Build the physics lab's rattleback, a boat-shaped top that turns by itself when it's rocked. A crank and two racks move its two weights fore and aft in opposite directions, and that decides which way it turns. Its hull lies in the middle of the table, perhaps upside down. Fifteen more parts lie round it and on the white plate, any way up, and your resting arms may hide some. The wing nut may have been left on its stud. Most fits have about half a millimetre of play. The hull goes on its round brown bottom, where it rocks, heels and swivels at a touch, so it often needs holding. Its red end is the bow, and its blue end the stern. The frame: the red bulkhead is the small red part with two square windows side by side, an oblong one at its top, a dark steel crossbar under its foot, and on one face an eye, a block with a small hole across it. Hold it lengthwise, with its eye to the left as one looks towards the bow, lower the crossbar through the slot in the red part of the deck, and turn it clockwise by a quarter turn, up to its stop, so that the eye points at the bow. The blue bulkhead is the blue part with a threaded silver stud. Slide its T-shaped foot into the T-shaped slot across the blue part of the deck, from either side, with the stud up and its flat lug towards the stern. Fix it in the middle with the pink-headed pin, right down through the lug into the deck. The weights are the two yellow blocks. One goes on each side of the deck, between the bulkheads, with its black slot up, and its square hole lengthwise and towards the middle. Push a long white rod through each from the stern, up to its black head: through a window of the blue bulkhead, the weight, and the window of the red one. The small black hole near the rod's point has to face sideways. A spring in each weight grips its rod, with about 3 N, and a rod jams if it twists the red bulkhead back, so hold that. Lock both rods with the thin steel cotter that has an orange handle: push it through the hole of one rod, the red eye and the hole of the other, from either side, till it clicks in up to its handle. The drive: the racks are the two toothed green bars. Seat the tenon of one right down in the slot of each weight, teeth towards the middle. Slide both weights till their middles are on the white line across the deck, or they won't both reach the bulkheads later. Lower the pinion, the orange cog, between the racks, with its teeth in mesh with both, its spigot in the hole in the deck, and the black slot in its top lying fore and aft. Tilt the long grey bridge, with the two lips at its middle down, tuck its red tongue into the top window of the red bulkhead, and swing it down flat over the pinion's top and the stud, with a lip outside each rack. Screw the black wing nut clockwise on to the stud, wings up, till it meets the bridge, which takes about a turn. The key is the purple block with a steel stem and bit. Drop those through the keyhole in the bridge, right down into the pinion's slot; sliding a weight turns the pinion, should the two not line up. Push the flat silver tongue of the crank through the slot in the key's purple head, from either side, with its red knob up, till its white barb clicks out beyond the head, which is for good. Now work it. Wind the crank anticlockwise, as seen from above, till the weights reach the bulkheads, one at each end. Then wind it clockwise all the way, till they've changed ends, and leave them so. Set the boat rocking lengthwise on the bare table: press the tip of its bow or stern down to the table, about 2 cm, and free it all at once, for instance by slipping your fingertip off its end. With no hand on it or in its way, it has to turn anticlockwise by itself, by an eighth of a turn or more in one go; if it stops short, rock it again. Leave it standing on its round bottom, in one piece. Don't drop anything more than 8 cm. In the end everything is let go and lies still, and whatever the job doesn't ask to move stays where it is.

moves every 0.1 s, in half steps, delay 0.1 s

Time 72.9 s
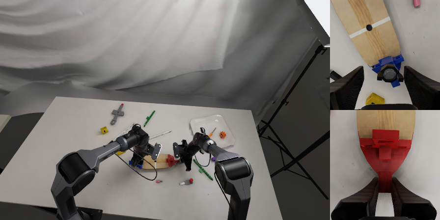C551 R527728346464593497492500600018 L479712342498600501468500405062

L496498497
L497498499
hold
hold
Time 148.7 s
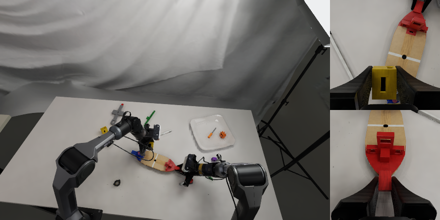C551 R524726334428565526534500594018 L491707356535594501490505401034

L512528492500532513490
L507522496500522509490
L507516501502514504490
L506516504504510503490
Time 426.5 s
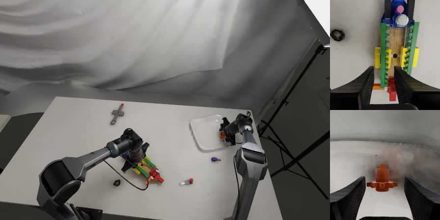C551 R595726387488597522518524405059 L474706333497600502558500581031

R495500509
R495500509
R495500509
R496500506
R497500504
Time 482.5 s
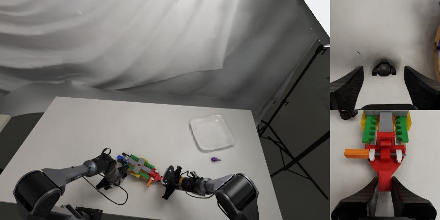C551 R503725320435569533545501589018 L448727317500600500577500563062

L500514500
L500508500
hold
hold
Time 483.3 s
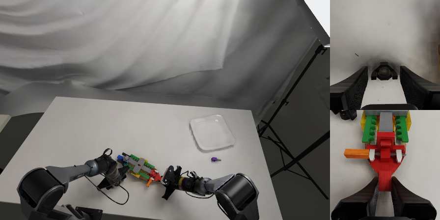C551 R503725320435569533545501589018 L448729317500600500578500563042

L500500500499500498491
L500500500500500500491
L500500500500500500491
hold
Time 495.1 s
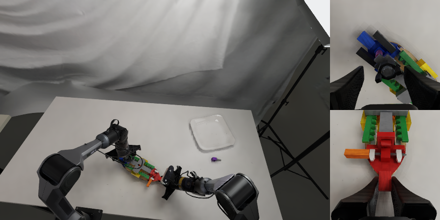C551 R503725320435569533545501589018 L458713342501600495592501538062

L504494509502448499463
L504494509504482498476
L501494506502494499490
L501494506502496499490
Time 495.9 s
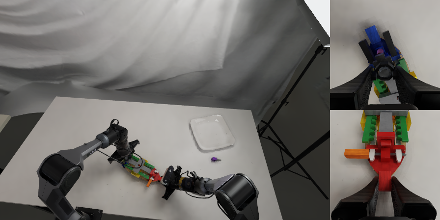C551 R503725320435569532545500589018 L459713343503600496575501566035

L502496504
L502496504
L502496504
L502496504
L502496504
L502496504
L502496504
L501498502
L501498502
L501498502
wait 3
L501498502502546499490
L500502500504590498490
L500504500504628498490
L501506502505642496490
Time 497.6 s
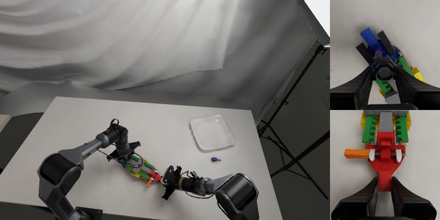C551 R503725320435569532545501589018 L459713343503600495589500545035

L501510502505646496490
L500500500500500500490
L500500500500500500490
L500500500500480500490
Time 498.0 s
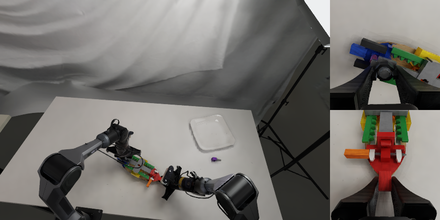C551 R503725320435569532545501589018 L459713343502600495600497494035

L500500500500492500490
hold
hold
L500500500500514500490
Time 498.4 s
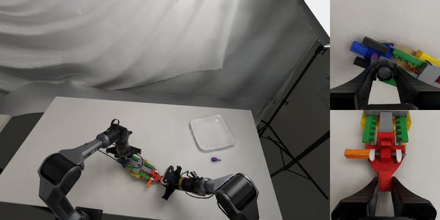C551 R503725320435569532545501589018 L459713343502600495600498499035

L500504500502530499490
L500508500502544499490
L502510499501552497490
L502512499501556497490
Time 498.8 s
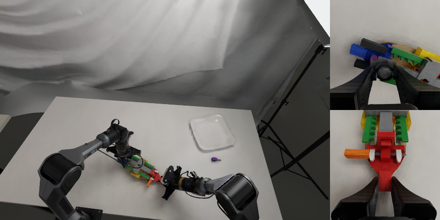C551 R503725320435569532545501589018 L459714343502600495599497487035

L502516499502558499490
L500500500500500500490
L500500500500500500490
hold
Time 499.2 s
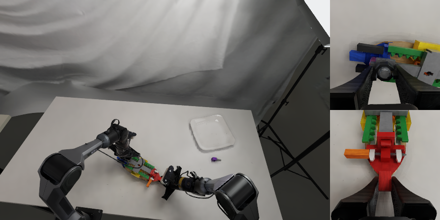C551 R503725320435569532545501589018 L459714343502600495596496471035

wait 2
L502502499503502501490
L502504499504502505490
L504504498507502505490
L502506499508502507490
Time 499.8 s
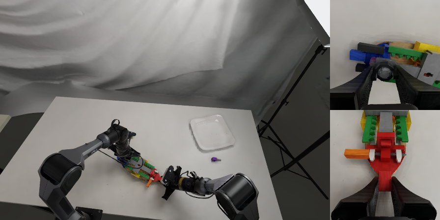C551 R503725320435569532545501589018 L459714343501600495596497472035

L500506500506502504490
L500506500
L502506499
L502506499
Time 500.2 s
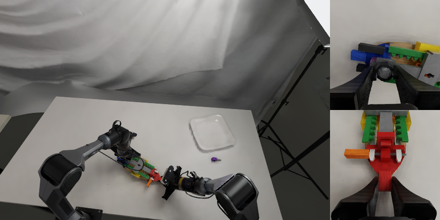C551 R503725320435569532545501589018 L459714343499600498596500471035

L499506498
L500504500
L500504500
hold
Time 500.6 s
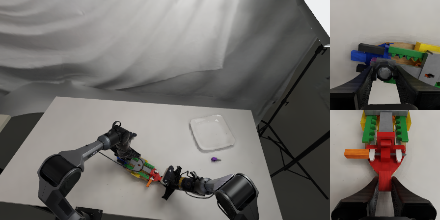C551 R503725320435569532545501589018 L459714343500600499596500471035

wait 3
L500502500500512500490
L499504498501524502490
L500504500501534502490
L500502500498538501490
L500502500498538501490
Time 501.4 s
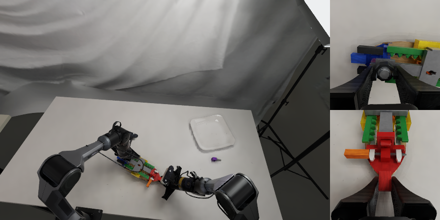C551 R503725320435569532545501589018 L459714343499600499592501461035

L499502498498540501490
L501502497498540501490
L501502497498540501490
L501502497498540501490
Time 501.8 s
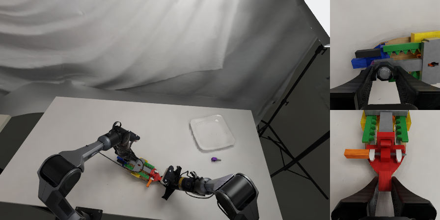C551 R503725320435569532545501589018 L459714343499600499582500443035

L501502497498540501490
L501500497498540501490
L501500497498540501490
L501500497498540501490
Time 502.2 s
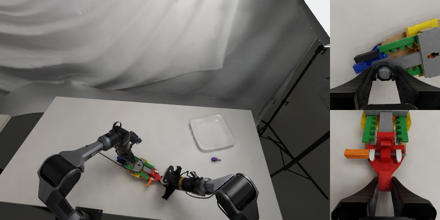C551 R503725320435569532545501589018 L459714343499600499568500427035

L501500497498540501490
L501500497498542501490
L501500497498542501490
L501500497498540501490
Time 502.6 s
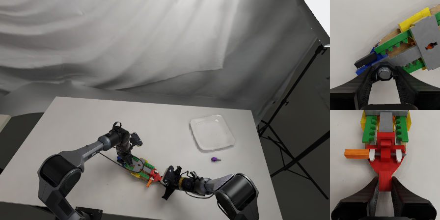C551 R503725320435569532545501589018 L459714343499600499552500414035

L501500497498540501490
L501500497498540501490
L501500497498540501490
L501500497500528500490
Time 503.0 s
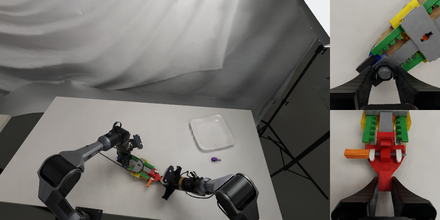C551 R503725320435569532545501589018 L459714343498600499533500406035

L501500497500518500490
L503500496499508498490
hold
L500500500500500500490
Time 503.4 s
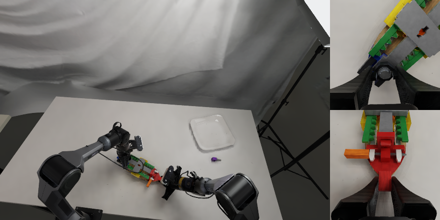C551 R503725320435569532545500589018 L459714343498600499524500403035

hold
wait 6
L500500500500516500490
L500500500500532500490
L500500500500544500490
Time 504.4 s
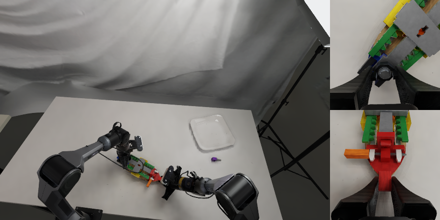C551 R503725320435569532545500589018 L459714343498600499521500402035

L500502500500548500490
L500502500498548501490
L500502500498548501490
L499502498498550501490
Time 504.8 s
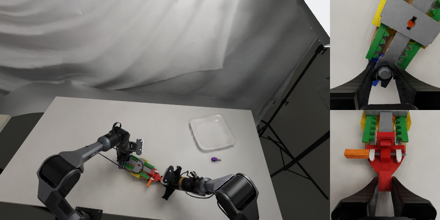C551 R503725320435569532545500589018 L459714343498600500496499400035

L501502497498550501490
L501502497499550503490
L501502497499548503490
L499502498498548501490
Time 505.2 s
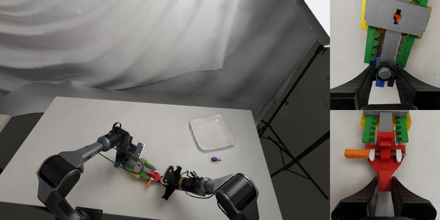C551 R503725320435569532545501589018 L459714343498600500470499405035

L499502498498550501490
L498504496498552501490
L498504496498552501490
L497504495497552504490
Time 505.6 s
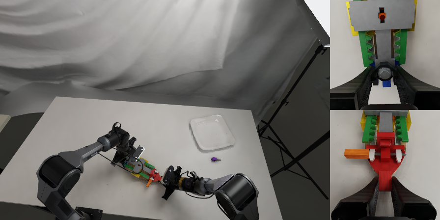C551 R503725320435569532546502589018 L459714343498600500447500415035

L497504495497554504490
L497504495497554504490
L497504495497556504490
L497504495497540504490
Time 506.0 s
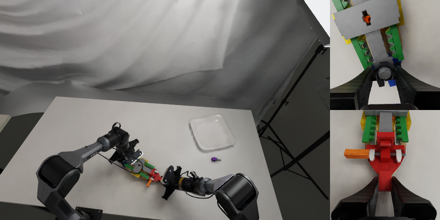C551 R503725320435569532546502589018 L459714343499600501428500431035

L500500500500500500490
L500500500500500500490
hold
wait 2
L500500500500502500521
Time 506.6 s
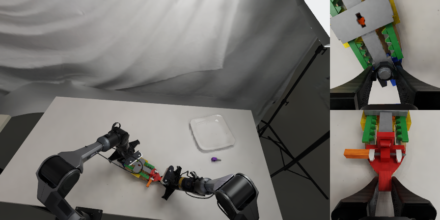C551 R503725320435569532546502589018 L459714343499600501423500436035

L500500500500500500521
L499500498500500500514
R499500498495504503490 L496500491
R498500496495504503490 L496502491
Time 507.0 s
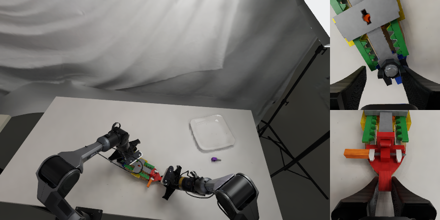C551 R503725321435569533544498590018 L459714345500600503423502436054

R499500498495504503490 L496502491
R499500498496504502490 L496500493
L496490493
L496480493
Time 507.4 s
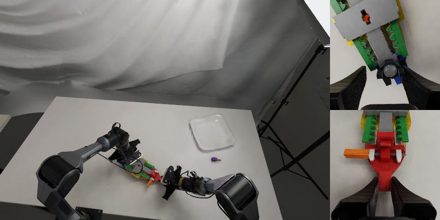C551 R503725320435569532544500590018 L459714344500600503423502436054

R504500498 L497468495496500502500
R510500497498500501490 L499458498
R523500497498496501490 L501462502496492495500
R536500496500494500490 L498468501493482490500
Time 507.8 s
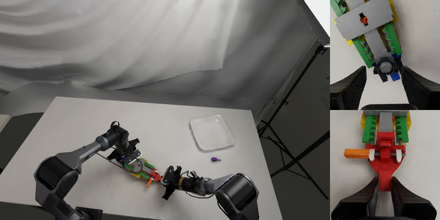C551 R503725320435569532544500590018 L459710343499600501423500436054

R549500496500492500490 L498478501491476487500
R556498497501492502490 L498484501490472485500
R564498498501492502490 L500490500490470485500
R564498500500494500490 L503492501490470485500
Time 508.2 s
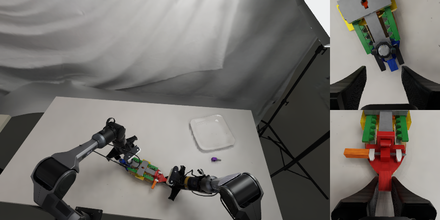C551 R509726319433569528538500592018 L458708343504600497430501429054

R560496500498496501490 L503498501490470485500
R555496502498496501490 L503502501489470483500
R542496504 L503508501489470483500
R531496505 L502516499489470483500
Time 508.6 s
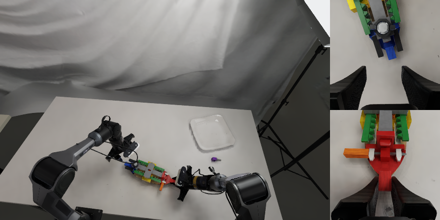C551 R518726318432570523533500594018 L458708344513599494442502419054

R518494505 L502524499488472486500
R512494507 L502526499489474487500
R510494506502506504490 L503524501492478488500
R508494507502506504490 L503524501493482490500
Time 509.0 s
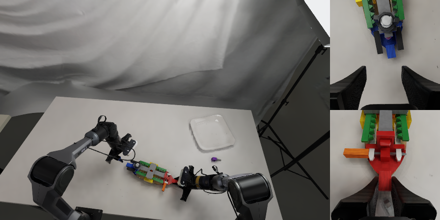C551 R520726318432570522532500595018 L458710343520597491453502412054

R508494507502506504490 L503526501494482492500
R508494507 L503526501494484492500
R506496508 L502528499492484493500
R504496507 L501522502495488494500
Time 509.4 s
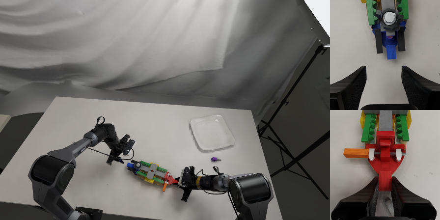C551 R521726318432569523532501595018 L458712343525596490460501409054

R502496508 L503516501496492495500
R499496507 L503510501496494497500
R499496507 L502508499496496497500
R499496507 L500508500
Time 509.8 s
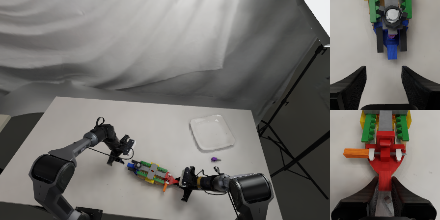C551 R521726318432569523532500595018 L458714343527596490463501407054

R499496507 L501508502
R499496507 L500508500
R498496505 L500504500
R498496505
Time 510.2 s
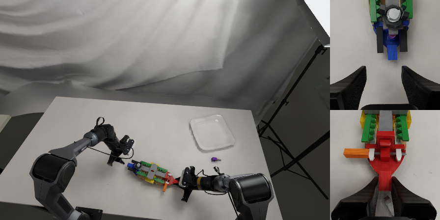C551 R521726318432569523532500595018 L458715343528595489464500407054

R498496505
R498496505
R500498504
R500498504
R500498504
R500498504
R500498504
R500498504
R499498503
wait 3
